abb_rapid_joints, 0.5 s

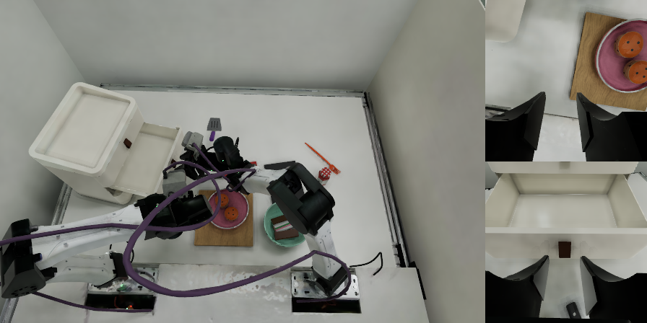R joints 44 121 69 41 -34 -6, 341 154 132, 20 96 -18, 98 -21 -1, 40. L joints -64 75 56 -60 -34 -71, 161 126 140, 56 10 -82, 19 -98 1, 41. Camera -89 -42 963, 47 0 -88, 3 -100 2
T_ROB_R: MoveAbsJ [44.5,121.2,69.0,41.4,-33.5,-6.0], vmax, fine, tool0;
T_ROB_R: g_MoveTo 39.7;
T_ROB_L: MoveAbsJ [-64.2,74.7,55.9,-60.3,-34.1,-71.4], vmax, fine, tool0;
T_ROB_L: g_MoveTo 40.6;

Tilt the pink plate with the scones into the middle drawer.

T_ROB_R: MoveAbsJ [45.5,109.4,49.4,51.0,-15.7,-0.8], vmax, fine, tool0;
T_ROB_R: g_MoveTo 45.2;
T_ROB_L: g_MoveTo 41.1;
